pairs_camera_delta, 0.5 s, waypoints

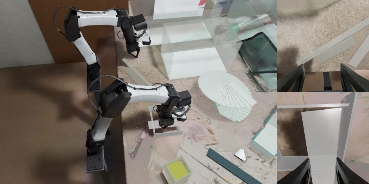R 122 152 1133, -3 59 81, 12 80 -58, 42. L -16 -226 1294, 24 55 80, 11 80 -59, 60. Camera 1082, 0 -58 -81

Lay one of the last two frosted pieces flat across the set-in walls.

R: position x=+14 y=-10 z=+3 rotation rx=+0.9 ry=+1.8 rz=-1.7 grip=-6 | L: position x=+0 y=+0 z=+0 rotation rx=+0.1 ry=-0.2 rz=-0.3 grip=-1
